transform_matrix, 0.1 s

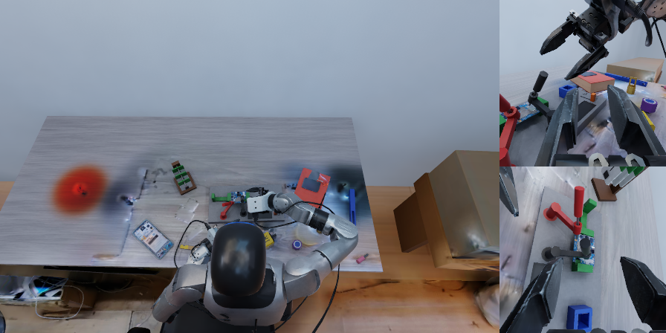R 292 -2 127, 31 73 -61, 84 8 53, 55. L 204 30 109, 58 -79 20, -81 -59 4, 26. Camera -99 -28 1049, 50 3 -87, 2 -100 -2
right matrix: -0.441 0.841 0.313 0.292 0.679 0.085 0.729 -0.002 0.587 0.534 -0.609 0.127; gripper: 0.055
left matrix: -0.087 -0.807 0.585 0.204 0.186 -0.590 -0.786 0.030 0.979 0.040 0.201 0.109; gripper: 0.026

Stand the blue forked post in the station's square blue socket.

right matrix: -0.378 0.852 0.364 0.284 0.685 -0.007 0.728 -0.034 0.623 0.524 -0.581 0.141; gripper: 0.040
left matrix: -0.087 -0.807 0.584 0.204 0.186 -0.590 -0.786 0.030 0.979 0.040 0.201 0.109; gripper: 0.027
